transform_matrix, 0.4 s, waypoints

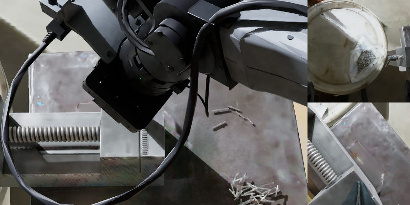R 333 30 104, 25 33 -91, 81 -58 1, 1. L 273 348 310, 49 -2 -87, -2 -100 1, 98. Camera -2 -1 707, 47 -1 -88, 0 -100 1
right matrix: 0.526 0.813 0.251 0.333 0.744 -0.583 0.326 0.030 0.411 0.015 -0.911 0.104; gripper: 0.001
left matrix: 0.873 -0.024 0.488 0.273 -0.014 -1.000 -0.024 0.348 0.488 0.015 -0.873 0.310; gripper: 0.098

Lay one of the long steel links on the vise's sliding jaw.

right matrix: 0.524 0.819 0.234 0.327 0.748 -0.574 0.333 0.032 0.407 0.001 -0.913 0.094; gripper: 0.000
left matrix: 0.873 -0.024 0.488 0.273 -0.013 -1.000 -0.025 0.347 0.488 0.015 -0.872 0.310
